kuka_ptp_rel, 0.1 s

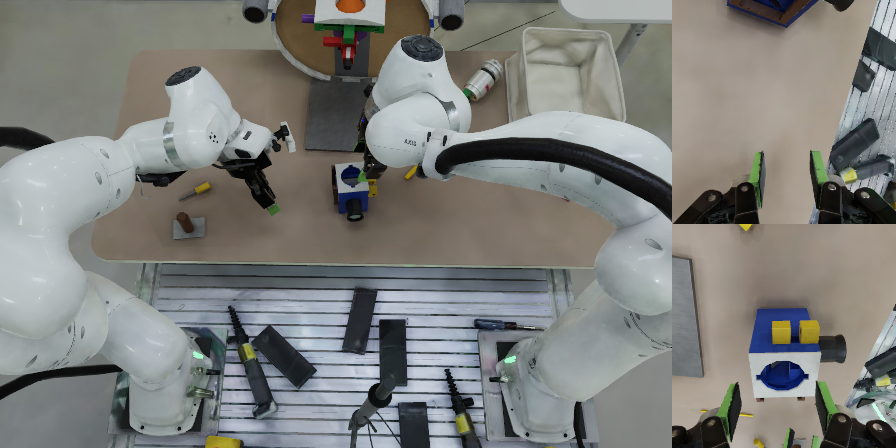R joints 49 -7 -5 -129 15 129 118, 367 -13 143, -5 22 -97, -99 -14 1, 65. L joints -30 -21 8 -151 -28 122 61, 304 179 82, -26 -37 -89, -87 -31 38, 41. Camera -245 18 1165, 42 2 -91, 2 -100 -1

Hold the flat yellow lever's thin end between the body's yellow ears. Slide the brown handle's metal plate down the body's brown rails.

R: PTP_REL {A1 -0.65, A2 -0.32, A3 -1.55, A4 0.84, A5 1.41, A6 -2.06, A7 -5.11}
R: GRIP(37.6)
L: PTP_REL {A1 0.99, A2 -0.45, A3 -0.64, A4 0.16, A5 2.74, A6 -1.40, A7 -3.12}
L: GRIP(40.2)
